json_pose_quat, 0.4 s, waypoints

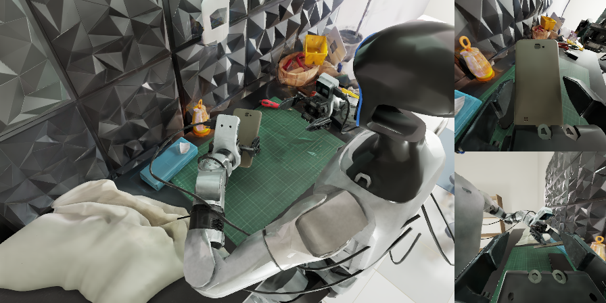R 217 -93 167, 9 95 28, 100 -9 -3, 82. L 292 7 106, 37 -86 -35, -88 -45 17, 78. Camera -38 367 663, 45 -43 -78, -69 -73 0
{"right": {"position": [0.217, -0.093, 0.167], "rotation": [0.549, -0.449, -0.395, -0.584], "gripper": 0.082}, "left": {"position": [0.292, 0.007, 0.106], "rotation": [0.353, 0.725, -0.387, 0.447], "gripper": 0.078}}

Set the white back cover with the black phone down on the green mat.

{"right": {"position": [0.216, -0.074, 0.186], "rotation": [0.607, -0.369, -0.338, -0.618]}, "left": {"position": [0.262, 0.000, 0.178], "rotation": [0.503, 0.550, -0.358, 0.562], "gripper": 0.064}}
